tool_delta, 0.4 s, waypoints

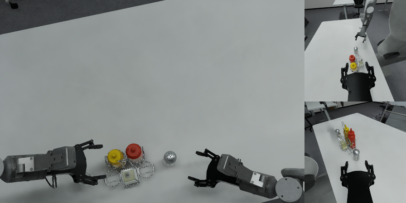R 132 913 75, -81 51 29, 34 0 94, 69. L -137 787 76, 81 58 13, 16 0 -99, 69. Camera 1030, 0 96 29, 100 0 0

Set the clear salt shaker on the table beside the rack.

done
